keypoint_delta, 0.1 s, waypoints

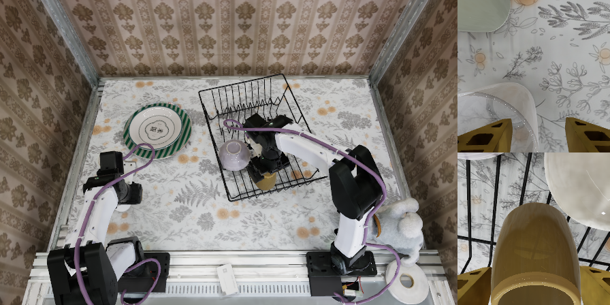R 120 905 432, 1 100 -2, 88 0 48, 62. L -322 926 367, -9 95 29, 100 9 3, 35. Camera 992, 0 87 49, 100 0 0

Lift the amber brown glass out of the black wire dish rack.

R500500500536500519464500481 L503482486502492524493491523
